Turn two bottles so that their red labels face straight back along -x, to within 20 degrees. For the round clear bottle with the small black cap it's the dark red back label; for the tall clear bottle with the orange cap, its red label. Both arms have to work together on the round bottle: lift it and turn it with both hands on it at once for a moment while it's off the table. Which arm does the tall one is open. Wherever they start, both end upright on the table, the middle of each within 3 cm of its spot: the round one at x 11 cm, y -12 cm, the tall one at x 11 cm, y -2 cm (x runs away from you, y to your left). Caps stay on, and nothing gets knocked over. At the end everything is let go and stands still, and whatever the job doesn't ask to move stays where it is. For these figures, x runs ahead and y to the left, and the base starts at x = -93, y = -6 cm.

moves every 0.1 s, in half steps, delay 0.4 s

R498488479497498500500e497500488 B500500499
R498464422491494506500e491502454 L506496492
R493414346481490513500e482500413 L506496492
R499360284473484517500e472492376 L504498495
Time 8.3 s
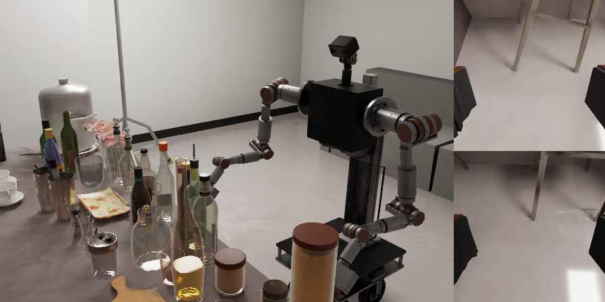C519 R454769789444570456440502580072e554720869 L584767605440567456441500581072e693719679 E500532

R508304244466478523500e464478348 L505498494
R508372343479486515500e479482406 L505496494
R519344341477486518500e478470400 L502498497
R545254280469478529500e473448358
R537324356477486521500e483462405
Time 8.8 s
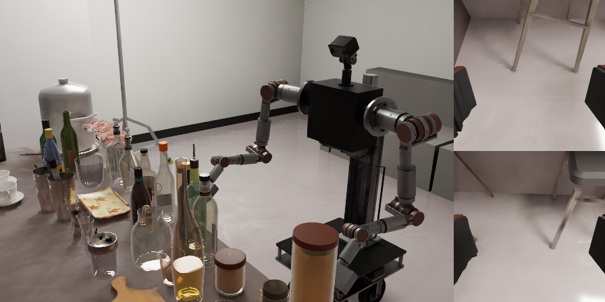C519 R453745754442555440432508573072e550719852 L583767605440567456441500581072e692719679 E500532

R547316375477486521500e486454411
R580248345473480530500e486430385
R557326403480488520500e490452426
R558354428483490517500e495456442
R571338428483488520500e498448436
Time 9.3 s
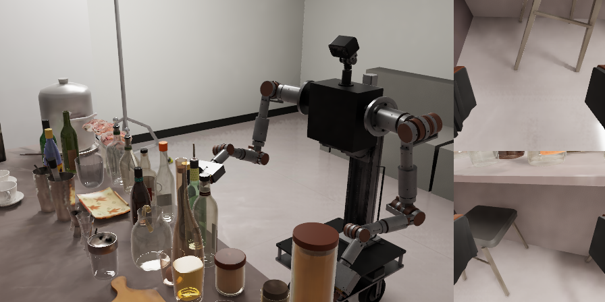C519 R461697708444528422420508560072e544709822 L585767605441567455440500580072e693719679 E500532

R557372450486490515500e500460453
R524452481495496506500e501484481
R505498494
R502506497
R502506497
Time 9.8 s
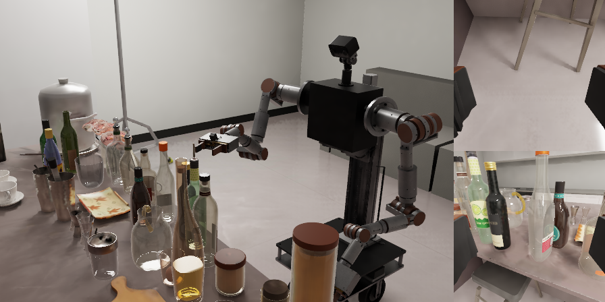C519 R478647683452501412412502548072e541696803 L585767604441567455440500580072e693719679 E500532

R501506498
R501504498
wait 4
L491494498499500502500e498500496
L468476496497504508500e491498486
L436452495494508515500e482498474
L408428494491510523500e473496463
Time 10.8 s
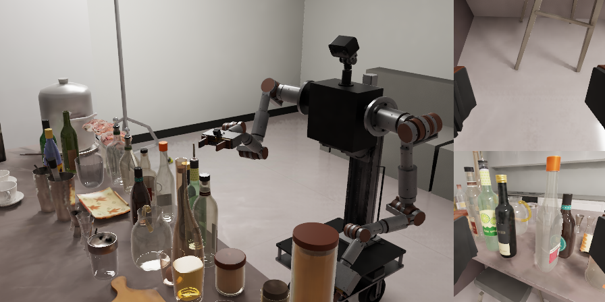C519 R480644682453499412412500547072e541694800 L586767604441567455440500580072e693719679 E500532

L386404500490514530500e467492451
L368378507488520536500e458486439
L360358518486524539500e452482430
L356340533486528542500e447474423
L360328551488532543500e444466418
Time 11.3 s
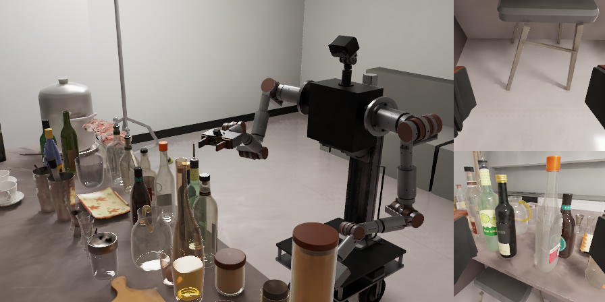C519 R480644682453499412412500547072e541694800 L569754603429555456445496583072e689718673 E500532

L373322567489536544500e442458414
L392322582488542543500e444450414
L411328596487546538500e444440411
L435342604491548533500e448432416
L457354612489552529500e450424416
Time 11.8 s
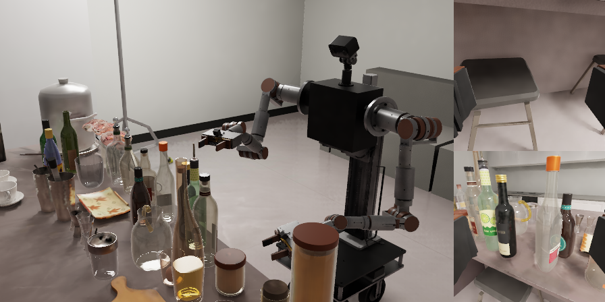C519 R480644682453499412412500547072e541694801 L532713613405518474472488595072e676711653 E500532

L479376609489552522500e457416421
L500394604491552516500e463414425
L518416593488550509500e470412433
L530438577488548503500e477412441
L540456564488546499500e480412446
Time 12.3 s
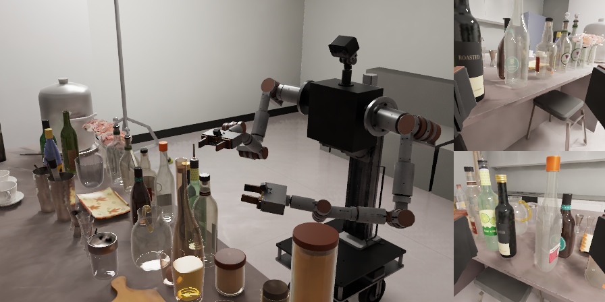C519 R480644682453499412412500547072e541694801 L514670641403484520521495598072e662694631 E500532

L544470548489540494500e489416454
L549478534490534490500e495422459
L550486520490530487500e501428466
L549492511490526487500e501436471
L542496504491520488500e504446478
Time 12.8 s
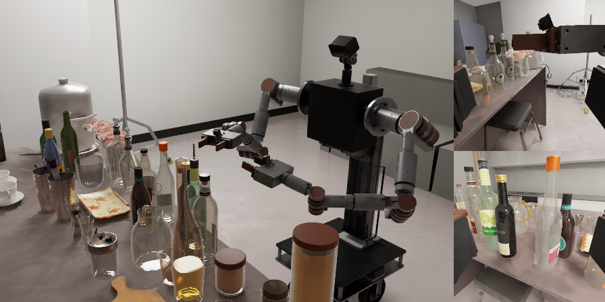C519 R480644682453499412412500547072e541694801 L522652664424484563563505578072e655672615 E500532

L534498501494516491500e504458485
L527498497495512494500e503468490
L515500496498506496500e502482494
L504500498e501492498
hold
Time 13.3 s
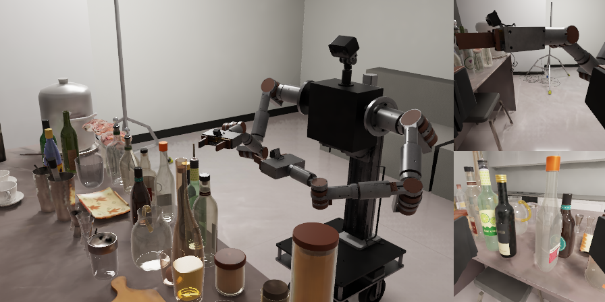C519 R480644682453499412412500547072e541694801 L535649669442497581581502558072e655655607 E500532

hold
hold
hold
B504497500
B509495499
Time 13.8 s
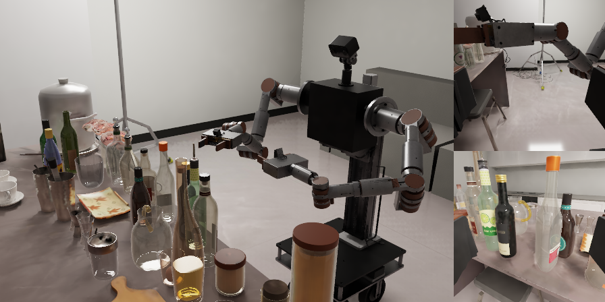C519 R480644682453499412412500547072e541694801 L538649669445499584584501555072e655651605 E500532

B513493499
B516491498
B517490498
B517490498
B517489498
B517489498
B516489498
B516490498
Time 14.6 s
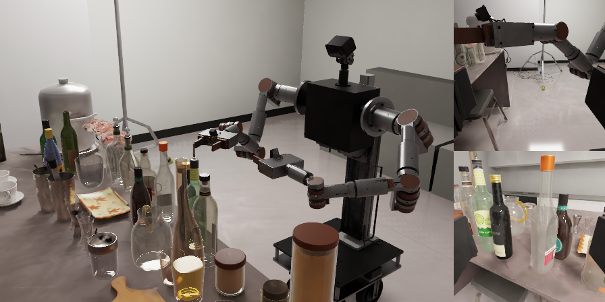C519 R476644682453499412412500547072e537694800 L533649668445499584584501555072e650651605 E500532

B516490498
B517490498
B517490498
B517490498
B517490498
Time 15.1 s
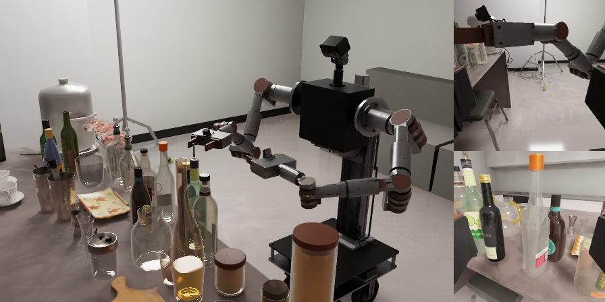C519 R469644682452499412412500548072e531694800 L526649668446499584584501554072e643651604 E500532

B517490498
B517490498
B517489498
B517489498
B516489498
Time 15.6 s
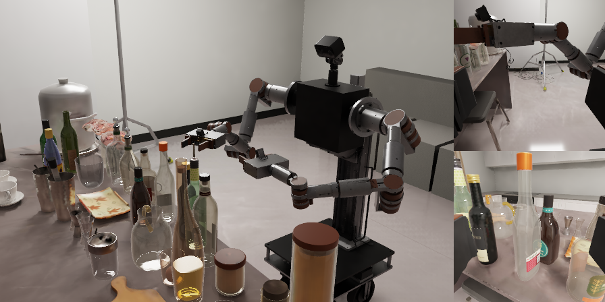C519 R463644682452499412412500548072e525694800 L520649668446499584584501554072e636651604 E500532

B516490498
B516490498
B517490498
B517490498
B517490498
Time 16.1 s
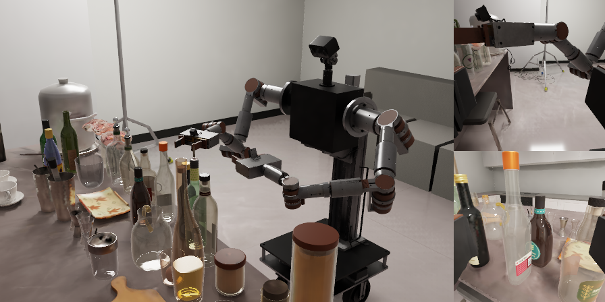C519 R456644682451499413413500549072e519694800 L513649668446499584584501554072e629651603 E500532

B517490498
B517490498
B517490498
B517489497
B517489498
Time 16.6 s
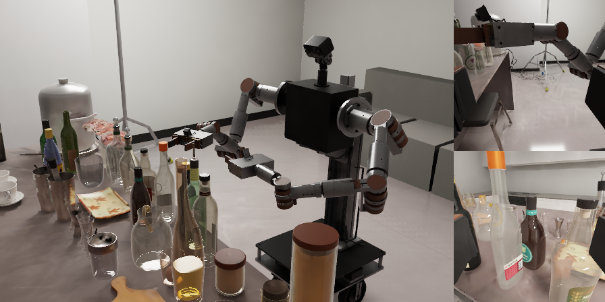C519 R449644683451499413413500549072e512694800 L506649668447499585585501553072e623651603 E500532

B516489498
B516490498
B516490498
B517490498
B517490498
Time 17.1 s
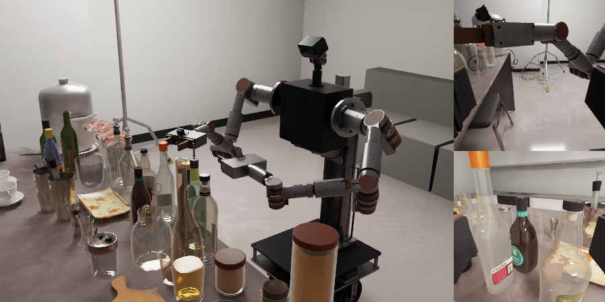C519 R443644683451499413413500549072e506694800 L499649668447499585585501553072e616651602 E500532

B513492498
B508495499
B504497499
hold
hold
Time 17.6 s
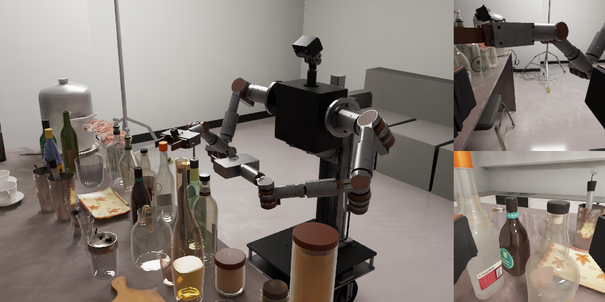C519 R436644683450499413413500550072e501694800 L493649669448499585585501553072e609651602 E500532

hold
R490502493500500500490
R480504486500500500490
R478502482500500500492
R478502482500500500494e462488503
R482500487e461490507
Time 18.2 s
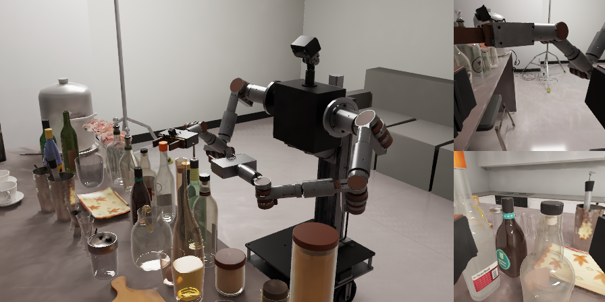C519 R434645683450500413413500550069e498694800 L491649669448499585585501552072e607651602 E500532

R480500486
R479502485
R479502485
R477502484
R482502487
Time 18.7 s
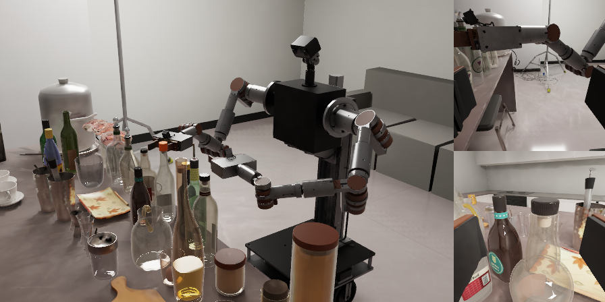C519 R428646679450500414414500550060e492691800 L491649669448499585585501552072e607651602 E500532

R484500484
R484498477e476480496
R484498477e476480496
R486496481
R490498483
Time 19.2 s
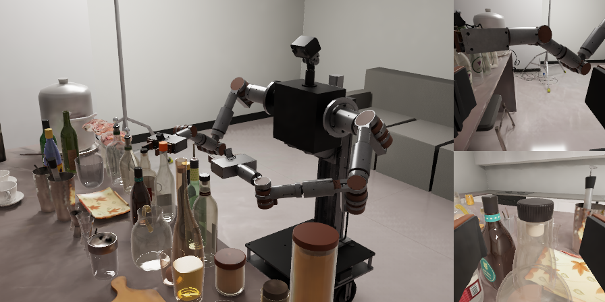C519 R423647675450500414414501550060e487688799 L491649669448499585585501552072e607651602 E500532

R490498483
R490498486
R494498491
R496498495498500499490
R498500499498500499490
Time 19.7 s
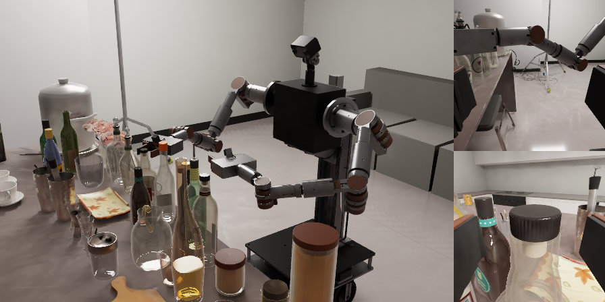C519 R419647670450500414414500550060e483683797 L491649669448499585585501552072e607651602 E500532

R500500500500500500481
R500500500500500500481
R500500500500500500481
R500500500500500500481
R500500500500500500481
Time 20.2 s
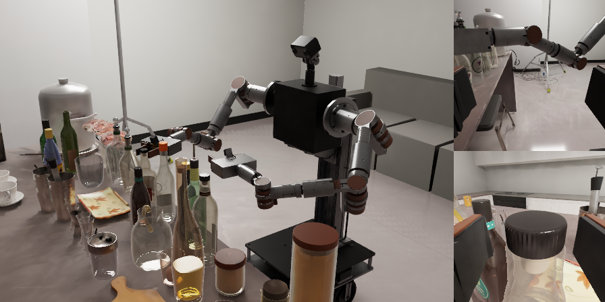C519 R418647668450500414414501550046e482681796 L491649669448499585585501552072e607651602 E500532

R500500500500500500490
R500500500500500500490
R500488500500500500490
R500476500
R500472500
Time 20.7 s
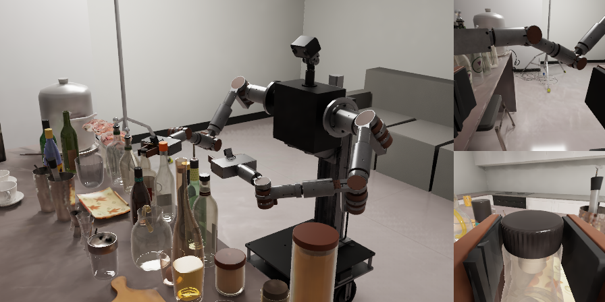C519 R418647668450500414414501550032e482681796 L491649669448499585585501552072e607651602 E500532

R503470499
R500468500
R500480500e484490501
R500492500e487494505
hold
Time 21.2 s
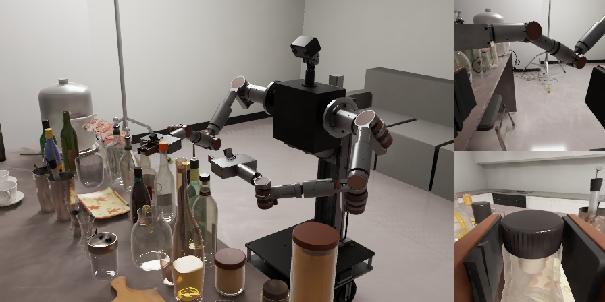C519 R418644668450501414414500550032e482680795 L491649669448499585585501552072e607651602 E500532

hold
hold
hold
R503498499e500500500
R513500499500496500490e498504503
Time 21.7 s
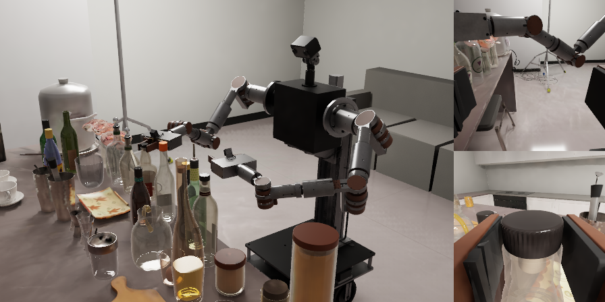C519 R419641668450501413413501550032e480678795 L491649669448499585585501552072e607651602 E500532

R524500500501490498490e494506508
R536502501502486497490e491510513
R549504500501482498490e490512518
R560504501501476498490e488514521
R573504504502474497490e486516524
R580502507501472498490e485516526
R590502511500468500490e486516527
